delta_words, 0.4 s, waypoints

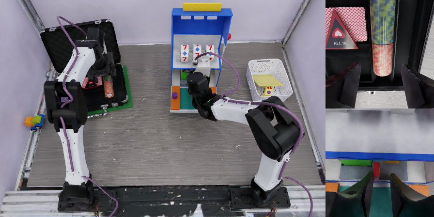R 120 854 610, 6 37 93, 100 -3 -5, 24. L -270 881 652, -7 93 37, 98 0 20, 62. Camera 970, -2 87 49, 100 2 0

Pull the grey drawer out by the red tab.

R left 8 up 4 away 8 tipaway 1 ccw 1 tipleft 2 close 1 L right 0 tipaway 0 close 1
